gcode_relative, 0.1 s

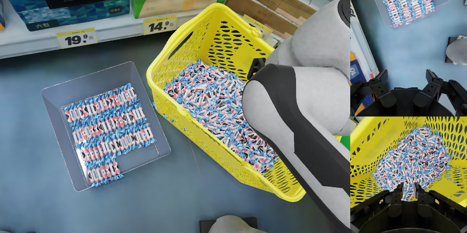R 360 -307 254, 1 -1 -100, -99 -10 -1, 24. L 325 317 316, 0 2 -100, -100 0 0, 85. Camera 168 -22 830, 24 -17 -96, -4 -99 16

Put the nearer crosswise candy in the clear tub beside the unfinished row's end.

T1 G91 G1 X3.7 Y1.1 Z-13.4 A0.0 B0.0 C1.8 S23.8
